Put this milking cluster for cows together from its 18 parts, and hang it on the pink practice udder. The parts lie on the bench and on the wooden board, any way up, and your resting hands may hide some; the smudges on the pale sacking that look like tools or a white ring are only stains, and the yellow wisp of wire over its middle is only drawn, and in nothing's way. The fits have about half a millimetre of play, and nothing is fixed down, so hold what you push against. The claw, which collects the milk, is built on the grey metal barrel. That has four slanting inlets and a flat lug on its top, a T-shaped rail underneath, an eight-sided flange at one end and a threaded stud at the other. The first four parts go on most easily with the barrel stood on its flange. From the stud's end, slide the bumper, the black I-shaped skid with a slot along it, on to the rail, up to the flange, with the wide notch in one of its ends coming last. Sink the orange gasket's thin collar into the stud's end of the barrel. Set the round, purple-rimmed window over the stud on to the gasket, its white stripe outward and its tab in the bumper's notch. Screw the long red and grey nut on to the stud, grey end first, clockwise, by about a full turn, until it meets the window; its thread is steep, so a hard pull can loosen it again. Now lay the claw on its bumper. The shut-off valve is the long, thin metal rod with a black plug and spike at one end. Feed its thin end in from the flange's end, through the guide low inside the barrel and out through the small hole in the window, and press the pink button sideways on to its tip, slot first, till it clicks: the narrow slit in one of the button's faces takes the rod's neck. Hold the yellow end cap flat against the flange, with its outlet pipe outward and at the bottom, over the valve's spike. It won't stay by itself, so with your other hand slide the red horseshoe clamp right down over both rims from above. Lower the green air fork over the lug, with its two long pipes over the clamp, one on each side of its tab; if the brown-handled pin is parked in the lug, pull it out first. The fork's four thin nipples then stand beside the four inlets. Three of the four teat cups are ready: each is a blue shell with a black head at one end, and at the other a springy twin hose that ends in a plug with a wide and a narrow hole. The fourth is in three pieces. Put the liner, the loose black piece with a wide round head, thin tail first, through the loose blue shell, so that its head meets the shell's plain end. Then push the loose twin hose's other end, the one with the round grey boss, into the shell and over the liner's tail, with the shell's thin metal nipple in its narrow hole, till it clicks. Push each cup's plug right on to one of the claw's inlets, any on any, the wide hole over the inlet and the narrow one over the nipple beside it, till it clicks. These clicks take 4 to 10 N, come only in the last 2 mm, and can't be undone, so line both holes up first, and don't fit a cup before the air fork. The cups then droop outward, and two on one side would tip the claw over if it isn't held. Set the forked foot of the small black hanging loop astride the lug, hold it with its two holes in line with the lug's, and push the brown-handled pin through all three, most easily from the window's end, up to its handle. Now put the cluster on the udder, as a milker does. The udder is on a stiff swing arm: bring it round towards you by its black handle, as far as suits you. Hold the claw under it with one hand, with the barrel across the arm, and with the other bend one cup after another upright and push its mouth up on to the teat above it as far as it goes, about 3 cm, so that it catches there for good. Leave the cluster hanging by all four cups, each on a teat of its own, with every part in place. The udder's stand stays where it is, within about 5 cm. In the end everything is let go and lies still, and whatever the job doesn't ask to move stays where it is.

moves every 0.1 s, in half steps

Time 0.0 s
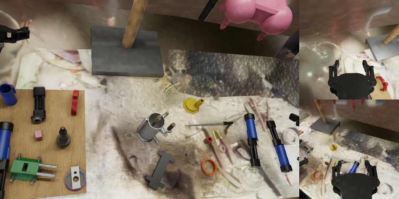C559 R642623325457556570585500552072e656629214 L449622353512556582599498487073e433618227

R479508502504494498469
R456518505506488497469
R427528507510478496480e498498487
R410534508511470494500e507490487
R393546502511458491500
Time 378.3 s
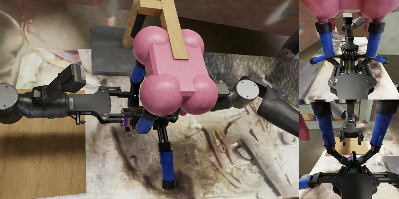C559 R533641320405528485485500599018e650591282 L524632316599505516516501401046e428596239

L507504504
L503502503
hold
hold
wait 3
L507498504499500499476
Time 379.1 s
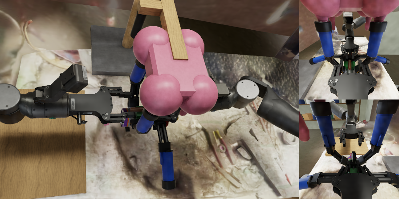C559 R533641320405528485485500599018e650591282 L525632317599505516516501401042e428597240

L514500505499500499476
L513500504500500500484
L509500503
L504500501
hold
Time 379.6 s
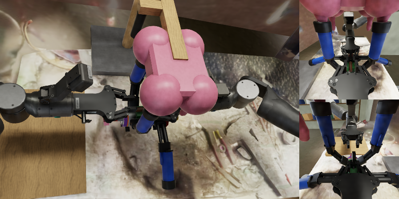C559 R533641320405528485485500599018e650591282 L527632318599505516516501401023e429598241

hold
hold
L510500501
L520500502
L534500502497502500500
L541500503
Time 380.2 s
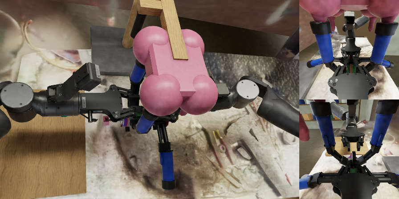C559 R533641320405528485485500599018e650591282 L532632319599505516516500401023e430598243

L542500502
L540502502
L531502502
L527502501
L517502500
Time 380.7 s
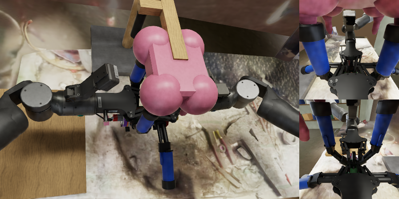C559 R533641320405528485485500599018e650591282 L539633320599505516516500401023e433600247

L511502500
L504502498
hold
hold
hold
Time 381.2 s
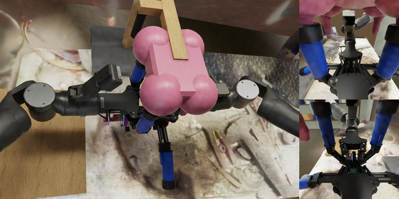C559 R533641320405528485485500599018e650591282 L541633320599505516516500401023e433600248

L500502500500500500478
L499502501500500500478
L499500501500498500489
L500500500500498500494
L499500499500500500494
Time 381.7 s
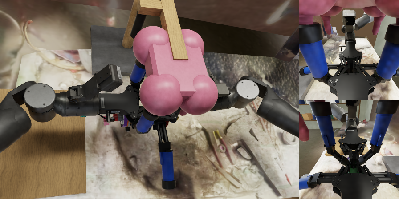C559 R533641320405528485485500599018e650591282 L541633320599505516516500401008e433600248

L499500499500500500494
hold
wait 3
R500500500500500500514 L500498500
R500500500500500500508 L500494500
R501502499500500500506 L500492500
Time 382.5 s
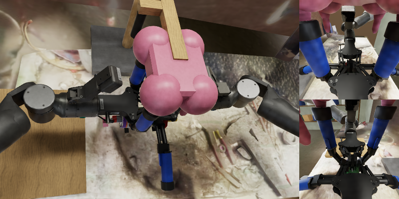C559 R532640320405526485485499599026e650591282 L541634319598507516516500401008e433600247

R503512497 L502486504
R503512497 L502486504
R504512498 L502486504
R504512498 L502486504
R504512498 L502486504
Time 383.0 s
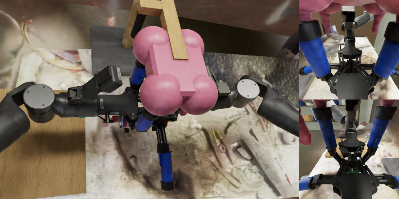C559 R532639320405526485485499599026e650591282 L540634319598507516516500401008e433600247

R504512498 L503488503
R504512498 L501490501
R503510497 L501492501
R503508497 L501492501
R501504499 L501492501
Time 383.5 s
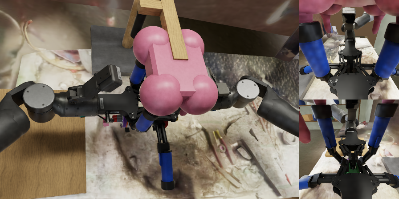C559 R533640320405526485485499599026e650591282 L540633319598506516516500401008e433600247

R501504499 L501492501
R501504499 L501492501
L501494501
L503496500
hold
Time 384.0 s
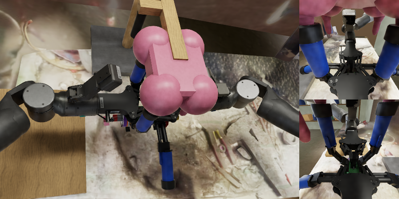C559 R533641320405527485484500599026e650591282 L541632319598506516516500401008e433600247

hold
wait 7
R511496503500500500540
R523494505500500500540
R537488508500500500528
R547482509500500500509
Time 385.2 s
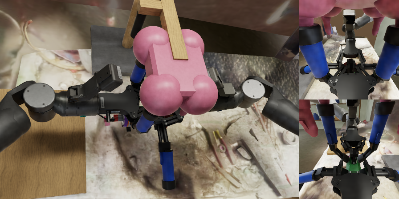C559 R538640320405528485484500599065e653590280 L541632319599506516516500401008e433600247

R555480514
R558478517497502500500
R536490532477512500500
R512504542459522502500e497522497
R501514542452524501500e492530503
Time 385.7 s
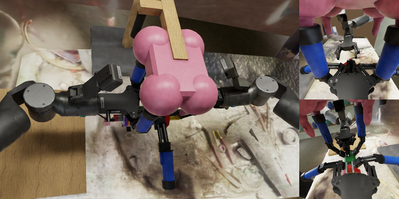C559 R548639327404525489494521598065e656591277 L541632319599506516516500401008e433600247

R499512541452524501500
R500510544453522502500
R500512544453522502500
R501514545452524501500
R500512544452524501500
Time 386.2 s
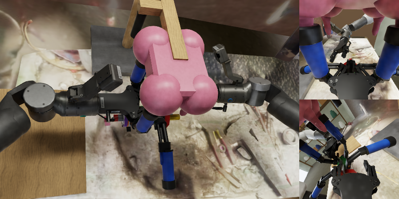C559 R548642338402522500513561578065e653595278 L541632319599506516516500401008e433600247

R501512542452524501500e490524502
R501512542453524502500e492526500
R500510544453524502500
R500512544453522502500
R499510538459520502500
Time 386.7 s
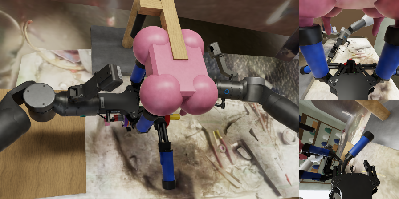C559 R548646348403523511525588541065e651599279 L541632319599505516516500401008e433600247

R501510534463518501500
R499504527472514501500
R499502524479512502500
R499502516487508502500e496516499
R497500509493504502500e497516497
